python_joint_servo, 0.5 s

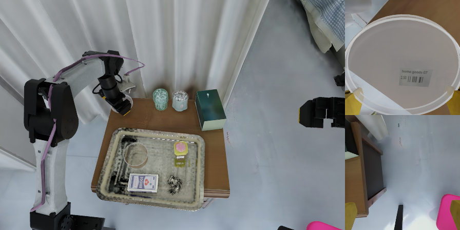R joints -13 78 97 -83 -6 -11, 278 -360 297, 45 0 -89, -2 -100 -1, 94. L joints -6 136 114 -69 0 31, 451 259 26, -2 0 -100, -61 -79 1, 82. Camera 5 -13 697, 53 5 -85, 9 -100 0
right.servo_j([-0.228, 1.363, 1.691, -1.447, -0.096, -0.186])
right.gripper.move(0.094)
left.servo_j([-0.113, 2.372, 1.988, -1.206, -0.002, 0.542])
left.gripper.move(0.082)

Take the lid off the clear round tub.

left.servo_j([-0.119, 2.376, 1.941, -1.148, -0.006, 0.545])
left.gripper.move(0.077)
